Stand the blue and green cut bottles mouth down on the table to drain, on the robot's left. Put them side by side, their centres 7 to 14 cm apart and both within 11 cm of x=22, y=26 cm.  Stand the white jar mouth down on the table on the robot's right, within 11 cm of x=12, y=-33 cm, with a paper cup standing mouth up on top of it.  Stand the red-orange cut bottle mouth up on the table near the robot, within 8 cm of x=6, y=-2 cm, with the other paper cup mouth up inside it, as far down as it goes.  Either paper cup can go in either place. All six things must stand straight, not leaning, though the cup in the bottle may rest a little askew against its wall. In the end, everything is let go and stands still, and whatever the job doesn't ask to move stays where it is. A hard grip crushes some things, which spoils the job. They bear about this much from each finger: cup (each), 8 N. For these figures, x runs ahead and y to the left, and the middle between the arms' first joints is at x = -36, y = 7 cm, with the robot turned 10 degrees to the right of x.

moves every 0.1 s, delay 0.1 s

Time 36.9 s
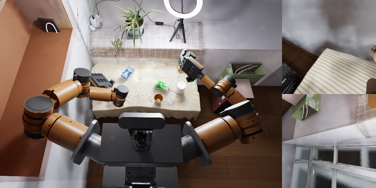C565 R601780451559536572545560434097e679777339 L417833418462588472411473536078e413757377

hold
L510500500497500498500
L519500501493499496500
L536500502487498491500
L550501502482497488500
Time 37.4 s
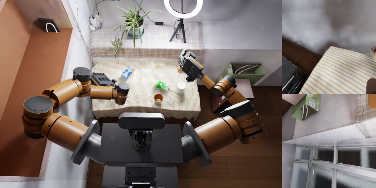C565 R601780451559536572545560434097e679777339 L424833418467587464409481537078e415755377

L534506502488497492500
L515512501496498496500e510507490
L506513500e504512491
L501513498
L500508499
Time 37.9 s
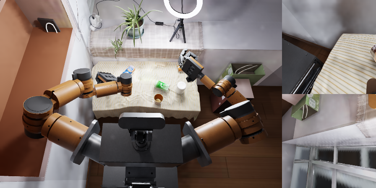C565 R601780451559536572545560434097e679777339 L437838419477584450407496536078e422754374

L500504499
L500501499500500500523
L500500499500500500523e496507499
L501500498500500500522e497508498
L503501496499500500515
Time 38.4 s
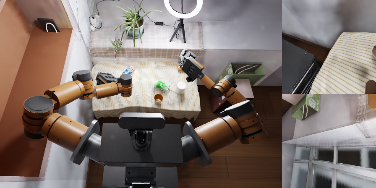C565 R601780451559536572545560434097e679777339 L437839418477584450407496536107e423755372

L502500498
hold
hold
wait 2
R501506503498502505500 L500488500
R501512506495503509500 L500477500
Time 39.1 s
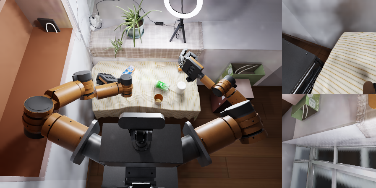C565 R601781451558538572543560433097e678778339 L437838417477583450407496536116e422755373

R500527512489506518495 L500464502
R500538518484510527495 L500453502
R499541520483511528491 L503453500
R499542520483511529491 L507456496e496487509
R499542520483510529500 L508467495e500494503
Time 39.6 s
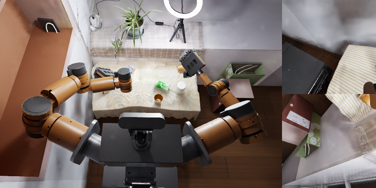C565 R601802461538581544500548412083e667785340 L438814416476583449407495536116e418747380

R499542520483510529500 L509478494501499498500
R499541520483510528500 L505488496
R499540519484510527500 L501498499
R500526513489507517500 L500500500
R500514507494503508500 Le499510496
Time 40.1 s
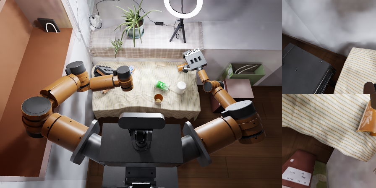C565 R600821470499599515469514406083e660786346 L441808414478584450407497535116e418745381

R500506504498502504500 Le499510496
R501501501 L501502499
hold
hold
hold
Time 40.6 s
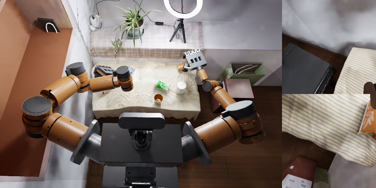C565 R600824471494599512466509406083e658786348 L441808414478584450407497535116e418747380

hold
hold
hold
hold
R500500501
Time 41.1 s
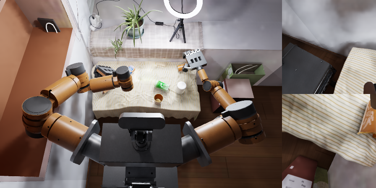C565 R600824471494599512466509406083e658786348 L441808414478584450407497535116e418747380

R500500503
R500508503500499501500
R500517503
R501522502
R500524500
R500524500
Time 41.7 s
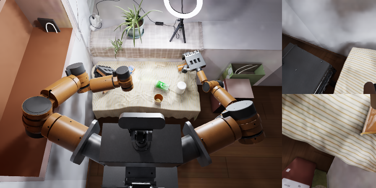C565 R600833472492599512467508406083e658784352 L441808414478584450407497535116e418748380

R500523501
R500520500
R500518500
R500513500500500499495
R500508500500500499495
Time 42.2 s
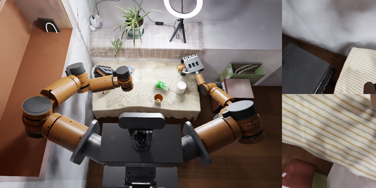C565 R600843472493599512467509406081e655783355 L441808414478584450407497535116e418748380

R500503502500500500495
R500500503
R500500502500500500492
R500500501500500500495
R500500500500500500495
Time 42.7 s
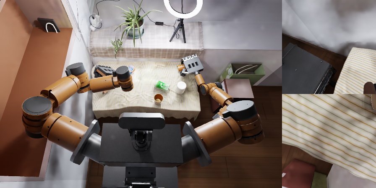C565 R600844473493599512467509406068e654783356 L441808414478584450407497535116e418748380

R500500500500500500495
hold
hold
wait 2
R500494500
R500489500
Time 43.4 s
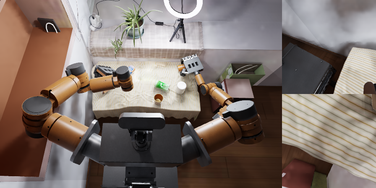C565 R600843473493599512467509406062e655783356 L441808414478584450407497535116e418748380

R500480500
R500471500
R500474500
R500480500
R500490500
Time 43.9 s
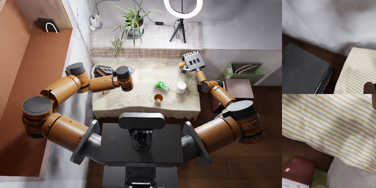C565 R600831473494599512467509406062e659784352 L441808414478584450407497535116e418748380

hold
hold
hold
R500492495503497497500
R499485491506495494500
R498473481513490487500
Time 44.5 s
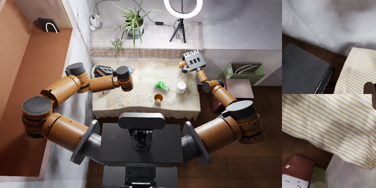C565 R600827471498599516471515405062e664782350 L441808414478584450407497535116e418748380

R497460471519484481500
R497463468521483479500
R497468469521483478500
R496474468521483478500
R495479468522483478500
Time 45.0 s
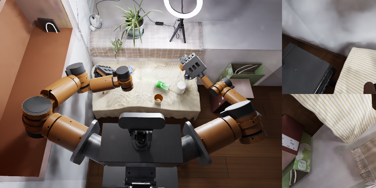C565 R597808456521582553511552415062e679774346 L441808414478584450407497535116e418748380

R494486468521483478500
R494490468521483479500e522467509
R494497467521483479500e517468512
R493504467520483478500
R492509468520483479500
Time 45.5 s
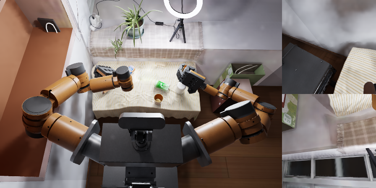C565 R593802438523540589560565454062e691759348 L441808414478584450407497535116e418748380

R492513468520484480500
R494511478513489486500
R497508489506494493500e499490510
R499503496503498497500
hold
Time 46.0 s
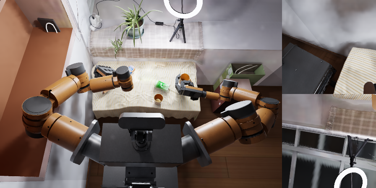C565 R590807426510511599583554485062e692752352 L441808414478584450407497535116e418748380

hold
hold
R499501497497500500500
R498502495494500499500
R498505495493499498500
R499509495493499499500e498488512
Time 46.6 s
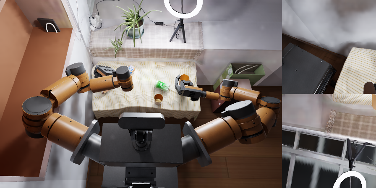C565 R590808424510518598584552482062e693750353 L441808414478584450407497535116e418748380

R499509498497500499500e496492512
R500509500
R500506500
R500503500
R500501500500500500520e497494508
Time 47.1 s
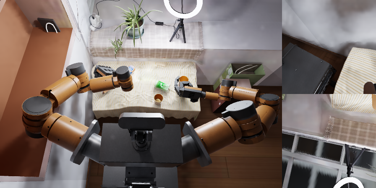C565 R589812424510522597584550480062e692748356 L441808414478584450407497535116e418748380

R501500500500500500520e497492509
R503501500499500500521
R504500499500500500515
R503500499
hold
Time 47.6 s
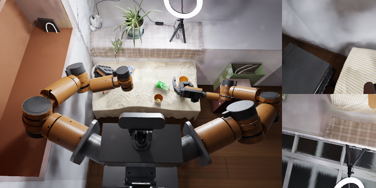C565 R590812423510522597584550480098e692746358 L441808414478584450407497535116e418748380

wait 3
R498495493 L494501506499502503500
R496489485 L489502513499503506500
R495483478 L477511515497501508500
R493479473 L466520514494501510500
R490488474496502503500 L479525484495493501500e488521495
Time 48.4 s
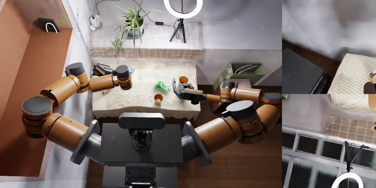C565 R588806416510521597584550480098e694745355 L433812420468579447409489539116e416749380

R488497476492505505500 L496527454498484491500e490526491
R479509471486510510500 L501522447503483490500
R472519466480515515500 L502513448507483491500
R479517474484511511500 L497507460512486494500
R488510485491505506500e491519491 L486497470518485498500e523438514
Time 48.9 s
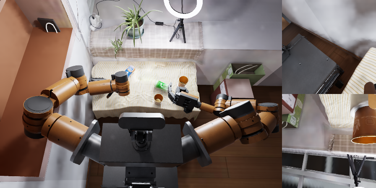C565 R577809400521547586568556453097e692757346 L432824395496584446401503512116e414750380

R495504494496502503500e496507499 L478494493527490498500e518455507
R498501498 L475493515533497498500e514473502
L489496535530509495500
L504500547525518493500
L516502545520521492500
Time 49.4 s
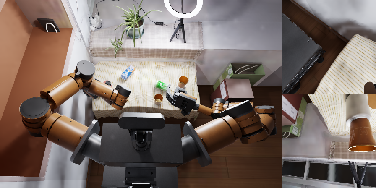C565 R576810398521550584566556450097e691761344 L427823407508600497402509520116e419737383

L525502541517523492500
L519501526511515495500
L509501512504507498500e492509502
L505500506502503499500e491507502
hold
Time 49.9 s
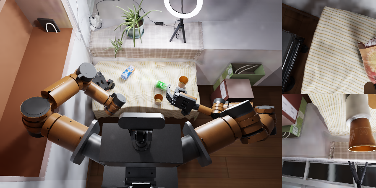C565 R576810398521550584566556450097e691761344 L435823419518598511411511544116e417740384

hold
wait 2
L498500498500502500500
L495500496500503500500
L495510496500503500500
L495521496500504500500
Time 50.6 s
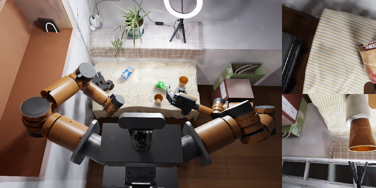C565 R576810398521550584566556450097e691761344 L434824418518598511412511547116e416741384

L497525497e491525495
L499527499e492527492
L498526498
L499523498
L500517499500500500492
